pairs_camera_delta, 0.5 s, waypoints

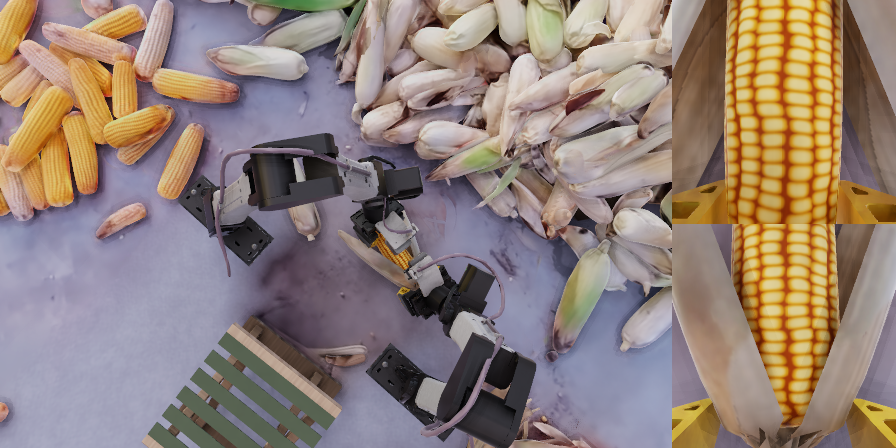R 182 132 1133, -37 -27 89, 81 -56 16, 60. L 104 25 1149, 19 58 80, -79 57 -23, 44. Camera 1186, -1 -10 -99

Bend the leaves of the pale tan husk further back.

R: position x=+5 y=+8 z=+2 rotation rx=+0.2 ry=+4.3 rz=-5.0 grip=-60 | L: position x=-65 y=-57 z=+16 rotation rx=+13.8 ry=-2.3 rz=-3.0 grip=-12
